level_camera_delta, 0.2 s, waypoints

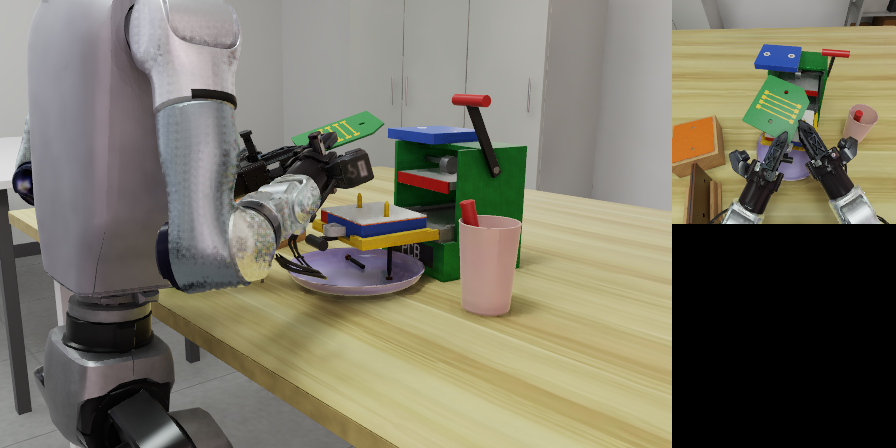R -1 96 860, 33 -30 90, -27 -94 -21, 28. L -36 104 878, 93 -32 19, 28 94 21, 3. Camera 291, 0 22 97, 100 0 0

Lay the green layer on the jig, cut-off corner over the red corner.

R504499509500504500501 L500500500500500500497
